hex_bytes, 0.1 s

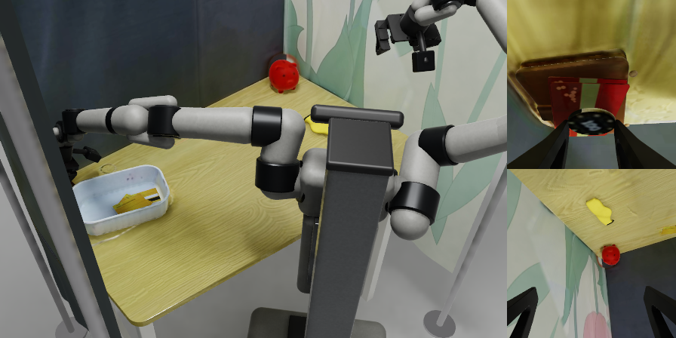R 332 591 1069, -11 87 49, -98 -1 -20, 89. L -543 990 1026, -27 94 -22, 61 -1 -79, 38. Base. Camera 1031, 0 67 74, 100 0 0

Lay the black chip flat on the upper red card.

80080080080080080002F80280481C800800800B3B800800800
